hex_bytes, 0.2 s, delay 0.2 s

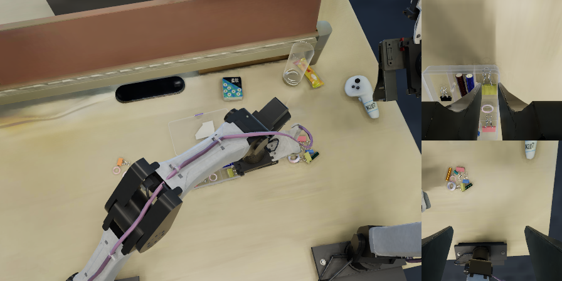R 355 551 328, -6 90 44, 99 0 13, 87. L 83 828 267, 22 97 4, 26 -2 -96, 19. Camera 868, 0 92 38, 100 0 0

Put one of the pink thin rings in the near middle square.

8008008008008008000007037A07768337BF6FDC70
